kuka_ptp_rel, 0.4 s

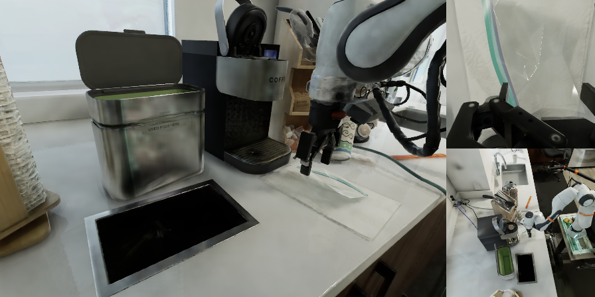R joints -19 11 21 -127 -7 136 1, 539 21 55, -2 0 -100, -9 100 0, 88. Camera 277 486 319, 74 -53 -41, -57 -82 5

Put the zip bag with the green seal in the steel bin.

PTP_REL {A1 0.29, A2 2.18, A3 -0.56, A4 -0.31, A5 -1.13, A6 2.46, A7 0.60}
